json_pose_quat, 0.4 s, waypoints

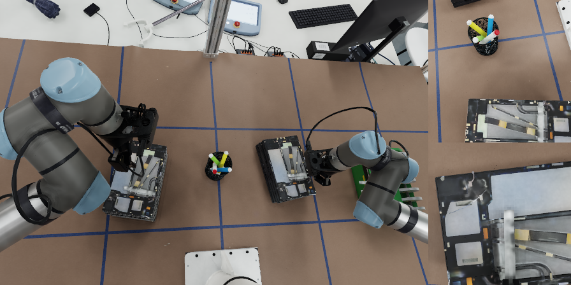R 368 -337 108, 1 0 -100, 100 4 1, 8. L 393 273 299, -6 -25 -97, -98 19 1, 88. Camera 149 195 980, 36 -18 -92, -7 -98 17
{"right": {"position": [0.368, -0.337, 0.108], "rotation": [0.002, 0.693, 0.721, 0.003], "gripper": 0.008}, "left": {"position": [0.393, 0.273, 0.299], "rotation": [0.104, 0.630, -0.766, 0.079], "gripper": 0.088}}

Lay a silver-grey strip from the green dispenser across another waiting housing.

{"right": {"position": [0.367, -0.333, 0.106], "rotation": [0.002, 0.677, 0.736, 0.003], "gripper": 0.000}}
